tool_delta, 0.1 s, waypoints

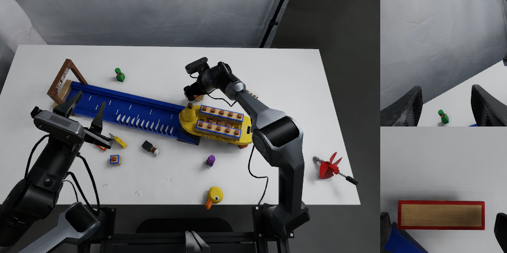R 58 773 478, -18 92 34, 88 -1 48, 99. L -213 459 246, 24 15 96, 88 39 -28, 47. Camera 851, 2 92 38, 100 -2 0

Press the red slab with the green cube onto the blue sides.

R498499511500499501501 L501500500500500500501
